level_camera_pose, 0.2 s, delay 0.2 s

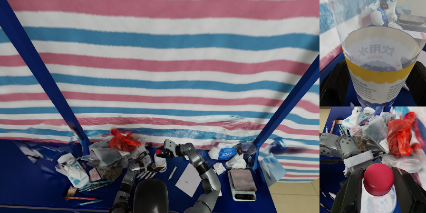R -26 852 433, -91 39 12, 13 0 99, 32. L -16 983 434, 94 16 30, 31 -2 -95, 60. Camera 1095, -2 74 67, 100 2 0
R493713358409539512513500599032 L496746358594516530531498405060

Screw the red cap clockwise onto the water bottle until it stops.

R493715358412539525528500596000 L496745359589515543544500410019
